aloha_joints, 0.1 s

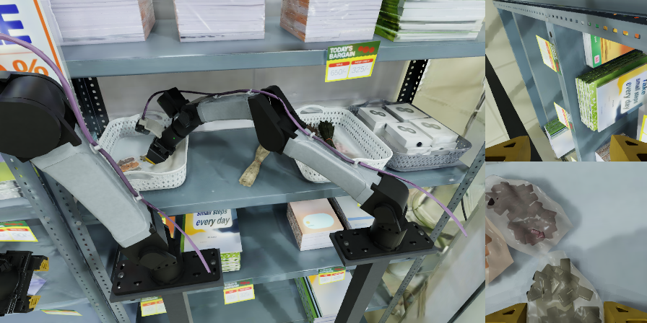R joints 46 163 144 -29 -25 -25, 421 302 15, 12 73 -67, 99 -17 0, 37. L joints 103 107 55 -51 27 27, 22 482 5, 49 -11 -86, 85 -17 50, 39. Camera -348 139 521, 80 -13 -59, -16 -99 0
[1.789, 1.868, 0.956, -0.896, 0.473, 0.471, 0.42, 0.805, 2.847, 2.521, -0.504, -0.439, -0.433, 0.39]

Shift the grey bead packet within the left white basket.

[1.789, 1.868, 0.956, -0.896, 0.473, 0.471, 0.43, 0.802, 2.848, 2.545, -0.529, -0.439, -0.425, 0.37]
